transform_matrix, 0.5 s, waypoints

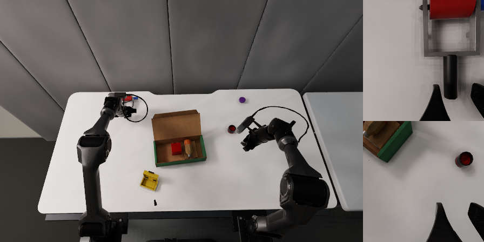R 346 -288 151, 24 25 -94, 72 -69 0, 37. L 549 296 35, 34 1 -94, 3 -100 0, 40. Camera -46 5 1025, 49 -1 -87, 0 -100 1
right matrix: 0.650 0.720 0.242 0.346 0.677 -0.694 0.245 -0.288 0.345 0.005 -0.939 0.151; gripper: 0.037
left matrix: 0.939 0.029 0.343 0.549 0.026 -1.000 0.014 0.296 0.343 -0.005 -0.939 0.035; gripper: 0.040

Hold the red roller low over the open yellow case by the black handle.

right matrix: 0.650 0.721 0.242 0.346 0.678 -0.693 0.245 -0.288 0.344 0.005 -0.939 0.151
left matrix: 0.937 0.035 0.347 0.559 0.033 -0.999 0.012 0.297 0.348 0.000 -0.938 0.016
